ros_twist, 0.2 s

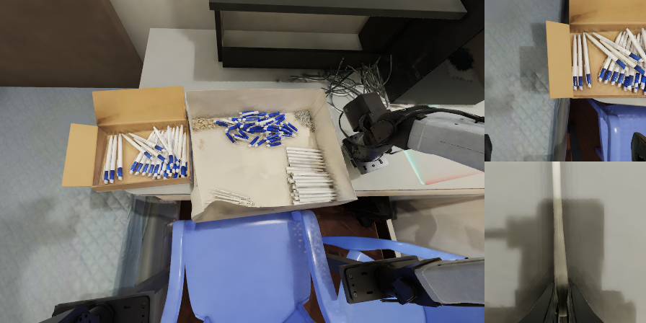R 312 -348 14, 8 -37 -93, -97 -24 1, 10. L 277 384 296, 45 0 -89, 2 -100 1, 98. Camera 153 35 530, 33 -8 -94, -11 -99 5

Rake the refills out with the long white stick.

right_twist: {linear: {x: -0.006, y: -0.038, z: 0.111}, angular: {x: 0.03, y: -0.04, z: 0.23}}
right_gripper: {position: 0.000}
left_twist: {linear: {x: 0.000, y: 0.000, z: 0.000}, angular: {x: 0.00, y: 0.00, z: 0.00}}
left_gripper: {position: 0.098}
